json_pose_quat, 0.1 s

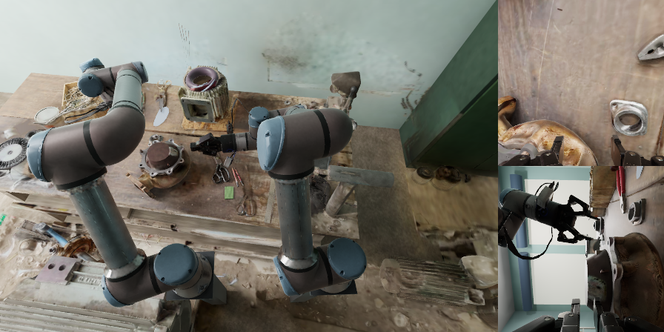R 462 250 147, -8 100 -1, 1 -1 -100, 17. L 569 505 119, -33 -30 -90, 94 -15 -29, 54. Camera -160 26 1009, 52 0 -85, -3 -100 -2
{"right": {"position": [0.462, 0.250, 0.147], "rotation": [0.704, -0.709, -0.031, 0.027], "gripper": 0.017}, "left": {"position": [0.569, 0.505, 0.119], "rotation": [0.002, 0.725, 0.650, -0.229], "gripper": 0.054}}

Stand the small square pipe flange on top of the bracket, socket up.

{"right": {"position": [0.462, 0.249, 0.147]}, "left": {"position": [0.578, 0.491, 0.111], "rotation": [0.001, 0.776, 0.610, -0.159], "gripper": 0.059}}
